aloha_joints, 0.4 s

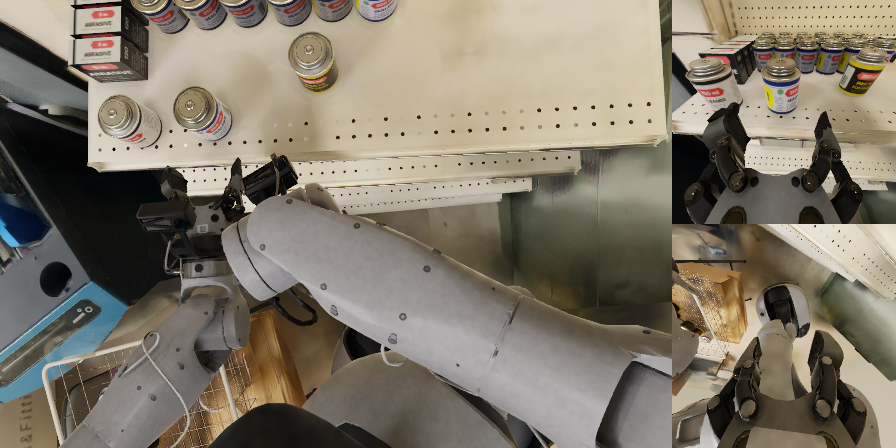R joints -74 87 109 -113 99 35 71, 274 -154 68, 0 1 -100, -26 -97 -1, 67. L joints 139 75 -141 -112 -47 30 42, 501 -103 48, 76 -64 -4, -64 -77 0, 94. Camera 204 -217 715, 13 5 -99, -70 -70 -13
[2.433, 1.307, -2.464, -1.946, -0.824, 0.516, 0.725, 0.78, -1.300, 1.518, 1.905, -1.969, 1.727, 0.609, 1.238, 0.56]

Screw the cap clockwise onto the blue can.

[2.430, 1.301, -2.463, -1.954, -0.823, 0.520, 0.728, 0.79, -1.300, 1.518, 1.905, -1.969, 1.727, 0.609, 1.238, 0.57]
